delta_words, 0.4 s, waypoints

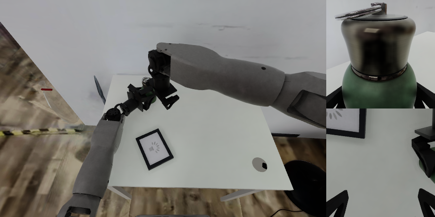R -5 526 408, -1 100 1, -56 -1 83, 90. L -75 623 530, 68 5 73, 73 0 -68, 75. Camera 681, 0 82 57, 100 0 0

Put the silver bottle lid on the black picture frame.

R left 25 up 34 away 69 cw 19 close 12 L right 1 down 3 tipaway 0 close 41
